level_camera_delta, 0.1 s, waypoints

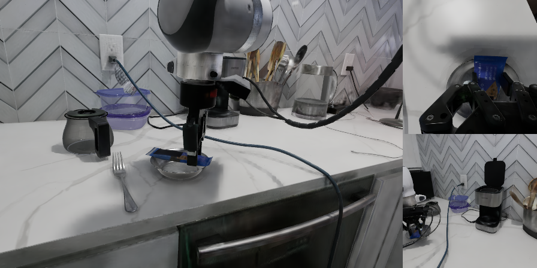R -2 219 494, 0 100 0, -18 0 -98, 39. Camera 262, 2 32 95, 100 -6 0

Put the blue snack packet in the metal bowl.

R500500501500499500526
